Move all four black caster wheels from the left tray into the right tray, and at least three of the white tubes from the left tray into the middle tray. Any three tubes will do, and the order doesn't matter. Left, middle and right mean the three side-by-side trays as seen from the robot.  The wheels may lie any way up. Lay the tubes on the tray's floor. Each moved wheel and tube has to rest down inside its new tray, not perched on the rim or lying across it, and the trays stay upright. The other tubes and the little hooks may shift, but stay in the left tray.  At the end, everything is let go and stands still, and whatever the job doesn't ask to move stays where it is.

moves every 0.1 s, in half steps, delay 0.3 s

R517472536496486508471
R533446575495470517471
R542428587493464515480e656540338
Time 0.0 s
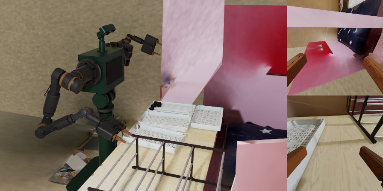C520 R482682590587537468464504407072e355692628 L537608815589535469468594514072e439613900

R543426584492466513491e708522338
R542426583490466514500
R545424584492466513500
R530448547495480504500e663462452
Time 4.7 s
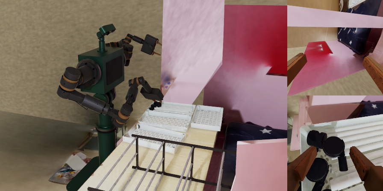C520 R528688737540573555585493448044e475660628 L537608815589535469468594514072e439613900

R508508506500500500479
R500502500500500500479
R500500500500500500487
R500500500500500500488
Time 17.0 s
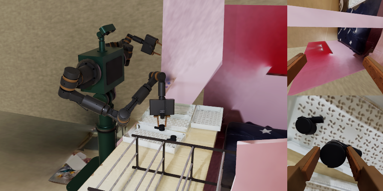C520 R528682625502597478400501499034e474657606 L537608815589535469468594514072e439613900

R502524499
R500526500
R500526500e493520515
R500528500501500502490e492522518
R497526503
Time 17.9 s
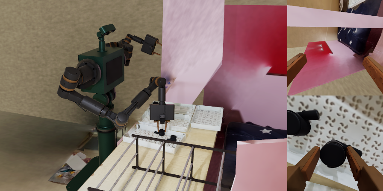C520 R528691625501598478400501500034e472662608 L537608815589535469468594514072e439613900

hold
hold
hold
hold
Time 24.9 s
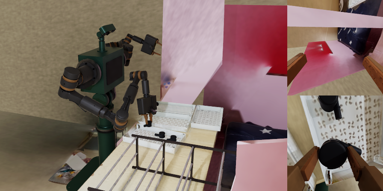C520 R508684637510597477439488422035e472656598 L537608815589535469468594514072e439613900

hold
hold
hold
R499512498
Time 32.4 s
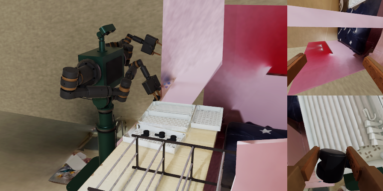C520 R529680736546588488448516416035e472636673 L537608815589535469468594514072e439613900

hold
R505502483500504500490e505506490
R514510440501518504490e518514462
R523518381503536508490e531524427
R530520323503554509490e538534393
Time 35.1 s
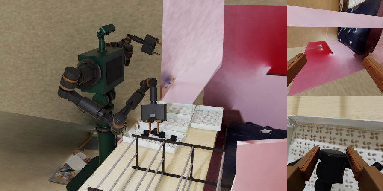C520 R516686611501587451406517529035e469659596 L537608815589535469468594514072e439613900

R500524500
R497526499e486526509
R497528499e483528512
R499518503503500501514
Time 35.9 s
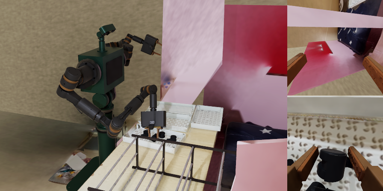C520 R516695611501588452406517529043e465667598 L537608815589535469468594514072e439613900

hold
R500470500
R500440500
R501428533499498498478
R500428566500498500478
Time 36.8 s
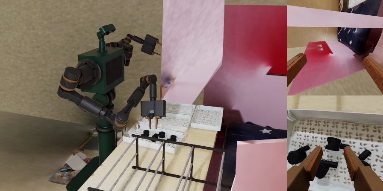C520 R516681619501588452405516528028e471661605 L537608815589535469468594514072e439613900

hold
hold
R503502509501494502500e501500504
R513506536504482505500e507496519
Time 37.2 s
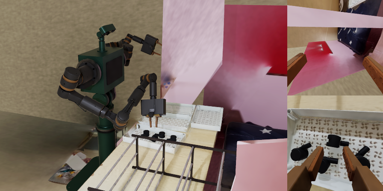C520 R516680619501588452406517529025e472661608 L537608815589535469468594514072e439613900

R525510570507468508500e515490535
R533514605510454511500e520484555
R535516634511442513500e523480570
R531516659512434515500e523474581
R525514676510428516500e520470591
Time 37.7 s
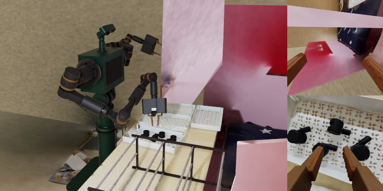C520 R518682627504590456402512517025e473660611 L537608815589535469468594514072e439613900

R513512684509424514500e515466596
R500512689511422513500e509466597
R488508685508424512500e503466597
R480504675507428508500e497464592
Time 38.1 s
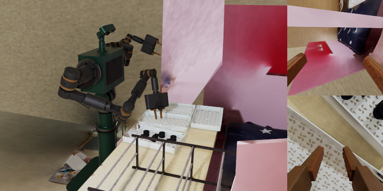C520 R526686665514594470408501462025e478654630 L537608815589535469468594514072e439613900

R473504661506434506500e492468584
R469502639505444502500e488472574
R470500613504454501500e487476560
R474500582503466501500e490482544
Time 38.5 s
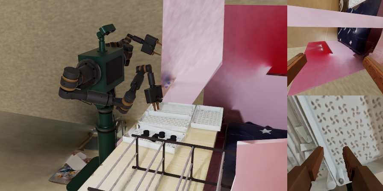C520 R523688703519597486443499418025e479647649 L537608815589535469468594514072e439613900

R485500546501480502500e493488528
R495500517500492500500e498496511
hold
hold
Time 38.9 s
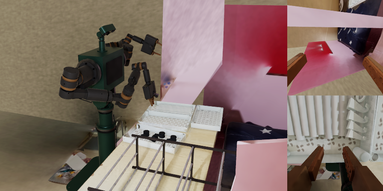C520 R517689725520598495470501405025e477643660 L537608815589535469468594514072e439613900

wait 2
R501510502
R503522503
R503518501e482530515
R503520501e477536519
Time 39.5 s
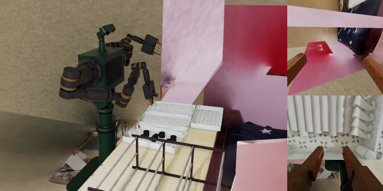C520 R517689726520598495472501404025e476643661 L537608815589535469468594514072e439613900

R498528507
R501518504
R502516499
R504520499e481526513
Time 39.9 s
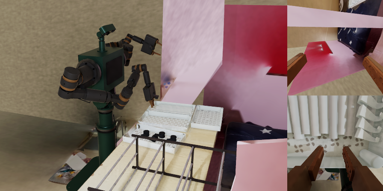C520 R518693726521598495472501404025e473648663 L537608815589535469468594514072e439613900

R504524499e478530514
R500528500
R506514498
R513504495
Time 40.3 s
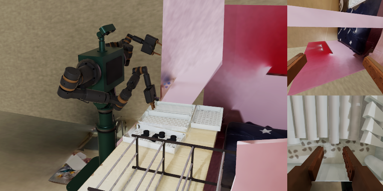C520 R519697726521598494472500404025e471651664 L537608815589535469468594514072e439613900

R513500495
R513500495e493504511
R508500497e491506512
hold
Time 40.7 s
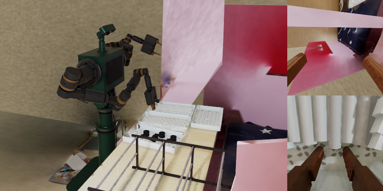C520 R520700726521598495472501404025e470652665 L537608815589535469468594514072e439613900

R500500500500502500475
R501500502500502500475
R499500503500500500484
R500500500500500500489
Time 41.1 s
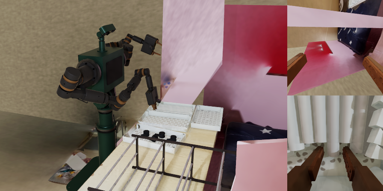C520 R522700725521598494472501404021e469653666 L537608815589535469468594514072e439613900

R500500500500500500489
R500500500500500500489
R500474500
R500450500
R494426479
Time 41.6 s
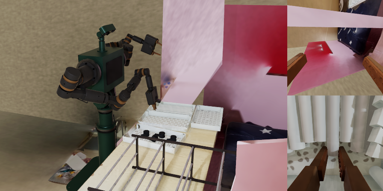C520 R522700725521598494472500404013e469652666 L537608815589535469468594514072e439613900

R484410455
R491446469e505502490
R500486494e495508504
hold
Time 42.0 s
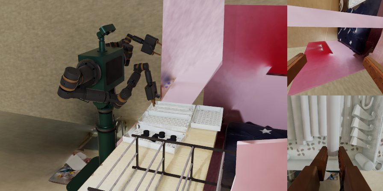C520 R520688723520598494473500404013e471650666 L537608815589535469468594514072e439613900

hold
hold
hold
R500502489e504504488
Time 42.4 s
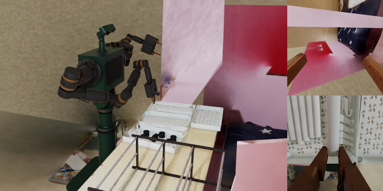C520 R520684719521598494471500404013e472650664 L537608815589535469468594514072e439613900

R496504465502502499490e512514457
R490510436e519526423
R479518412e519532400
R469522403e515532393
R467522414e506526404
R475516443498500501490e501516438
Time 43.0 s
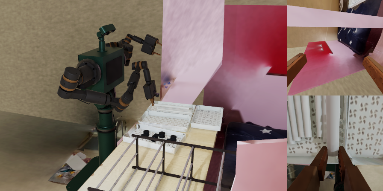C520 R517685711521598496472502404013e474653654 L537608815589535469468594514072e439613900

R489506476e500504477
R498502494
hold
hold
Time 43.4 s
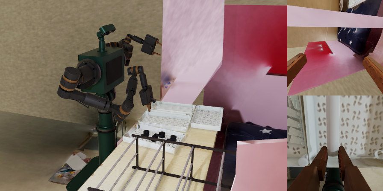C520 R512688697521598495472501404013e476658638 L537608815589535469468594514072e439613900

hold
R500512500
R500524500
R499522498
R499522498e481530513
R500526500e476534515
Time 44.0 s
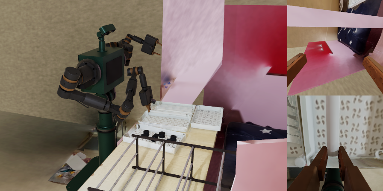C520 R511690696520598495472501404013e475659637 L537608815589535469468594514072e439613900

R497526503
R500524500
R499526498
R499516498498498501514
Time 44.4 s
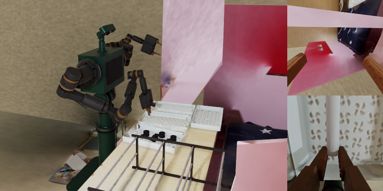C520 R512695695521598495471501404013e472663638 L537608815589535469468594514072e439613900

R500504500498498501512e494508506
R500500500500500500508e494508508
hold
hold
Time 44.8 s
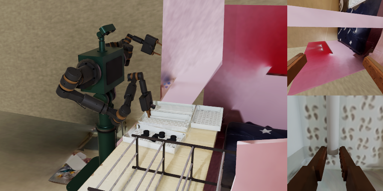C520 R511699696520598495472501404016e471665637 L537608815589535469468594514072e439613900

hold
R500470500
R500440500
R511434532
R521438558
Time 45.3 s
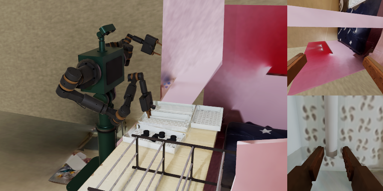C520 R512698695520598494471500404025e471665639 L537608815589535469468594514072e439613900

R514464540e504476552
R504490511e494502524
R497502503
hold
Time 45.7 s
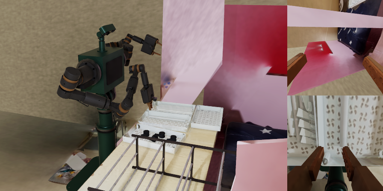C520 R514687701520598494472500404025e474658645 L537608815589535469468594514072e439613900

hold
R502500512e500494506
R507504544503498501500e504482524
R512506581506496500500e505466543
R516506605506496500500e504452558
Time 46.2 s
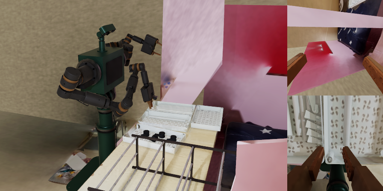C520 R514685703520598494471501404025e474657649 L537608815589535469468594514072e439613900

R518506615506498498500e499444568
R516506611507502495500e495444570
R515504596507502495500e490450561
R516502573507502495500e488460551
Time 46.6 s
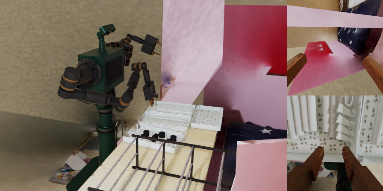C520 R517687721520598500474505404025e474650658 L537608815589535469468594514072e439613900

R510500545e492476531
R504500516e497490514
hold
hold
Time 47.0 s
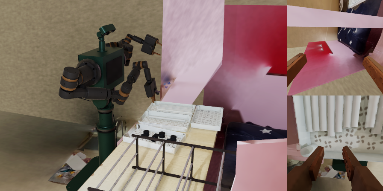C520 R520688740523597505473511404025e473641669 L537608815589535469468594514072e439613900

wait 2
R504510499
R506522500496502501500
R504520499e481516519
R504518499e480520520
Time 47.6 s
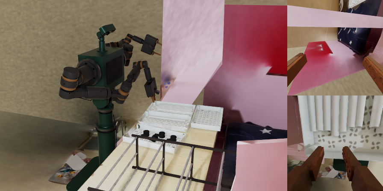C520 R521688741523597505472511405025e472640671 L537608815589535469468594514072e439613900

R501526502498500501500
R503520501
R503516501
R504520501
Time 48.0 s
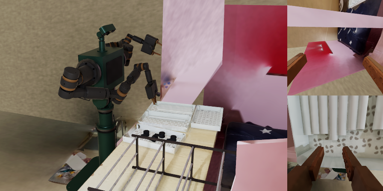C520 R522693740523597502471509405025e469643673 L537608815589535469468594514072e439613900

R502514499e497502503 Le500500500
R502514499
R504520501
R512514498
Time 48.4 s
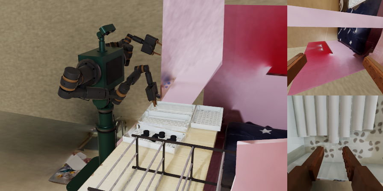C520 R523696741523597502471508405025e468644675 L537608815589535469468594514072e439613900

R517504494
R509500497
hold
R500500500500500500476
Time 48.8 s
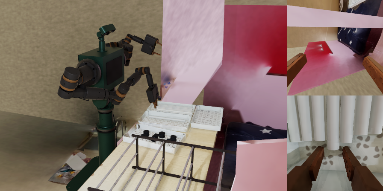C520 R525700740523597501471508405025e468645675 L537608815589535469468594514072e439613900

R500500500498500501476
R500500500498500501485
R500498500500500500489
R500500500501500502489
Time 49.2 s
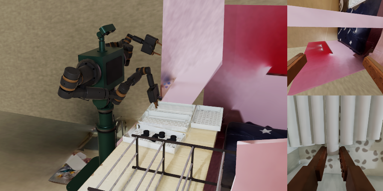C520 R526700740523597501471508405014e468644675 L537608815589535469468594514072e439613900

R500500500500500500489
R500474500
R500450500
R496426476
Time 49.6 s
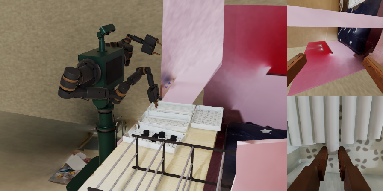C520 R525699740522597501472508404013e468643675 L537608815589535469468594514072e439613900

R484410455
R491444469e510510480
R502486493e493512505
R495502504
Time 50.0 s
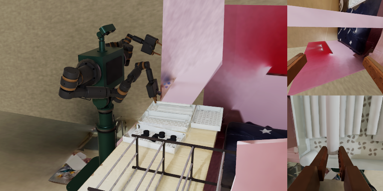C520 R523687737522597501472507404013e470641674 L537608815589535469468594514072e439613900

hold
hold
hold
R502500495e504502492
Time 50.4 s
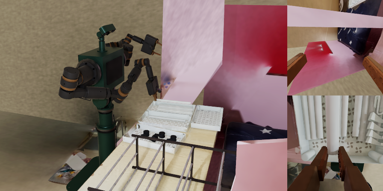C520 R524683734523597501471508405013e472642670 L537608815589535469468594514072e439613900

R504500482503500501490e511508477
R504498463504500501490e519516453
R504500439504502499490e526522429
R498504424e528526411
R489508410502502499490e526528399
R479510399e520530389
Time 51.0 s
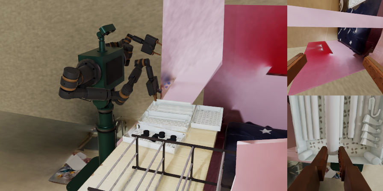C520 R524682729523597503472510405013e474644664 L537608815589535469468594514072e439613900

R469514394e513528387
R460516395497500499490e503524390
R456518401496498501490e498520401
R459516415496498501490e493516415
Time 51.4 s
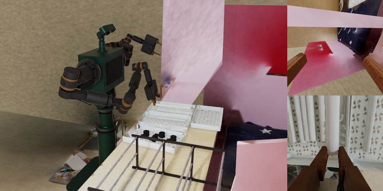C520 R520684710523597504471511405013e479649643 L537608815589535469468594514072e439613900

R466512434e492512437
R477508459496500501490e495506462
R492504484e498500488
hold
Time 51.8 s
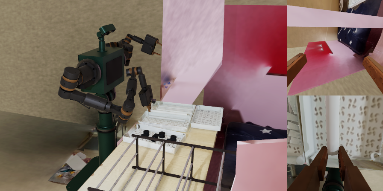C520 R512687693523597503472509404013e479653625 L537608815589535469468594514072e439613900

hold
hold
hold
R500512500
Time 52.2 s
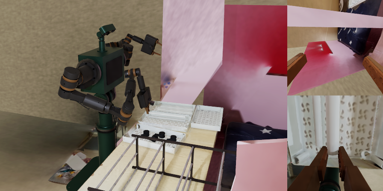C520 R509688687522598501472507404013e478655621 L537608815589535469468594514072e439613900

R498524501
R498524501e478544514
R500524500e473552518
R495528504
R496522501
R498522501e480530505
